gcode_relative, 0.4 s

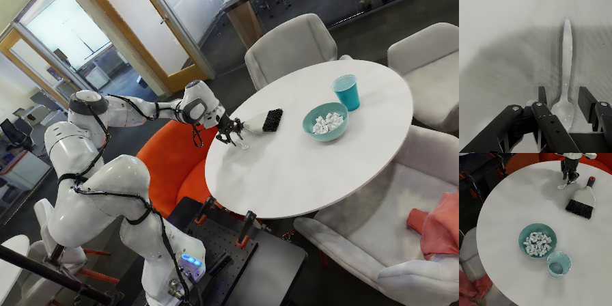R 549 278 37, 0 -1 -100, 94 -34 0, 39. Camera 6 -680 746, 37 75 -55, 54 -66 -52

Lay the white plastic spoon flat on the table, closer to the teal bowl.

G91 G1 X0.1 Y-0.1 Z-5.6 A0.0 B0.0 C0.0 S40.1
